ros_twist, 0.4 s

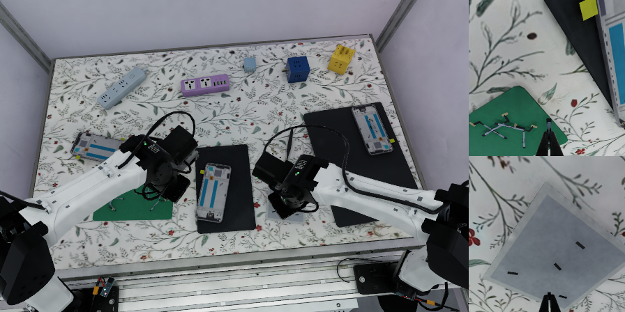R 199 -149 39, -2 -4 -100, 43 -90 2, 2. L 258 155 51, -3 1 -100, -59 -81 1, 2. Camera 62 1 790, 36 -2 -93, -8 -100 0

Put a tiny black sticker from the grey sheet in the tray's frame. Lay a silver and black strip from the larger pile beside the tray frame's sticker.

right_twist: {linear: {x: -0.017, y: -0.023, z: 0.010}, angular: {x: 0.00, y: -0.02, z: -0.64}}
right_gripper: {position: 0.002}
left_twist: {linear: {x: 0.025, y: -0.157, z: -0.034}, angular: {x: -0.01, y: -0.06, z: 0.47}}
left_gripper: {position: 0.000}
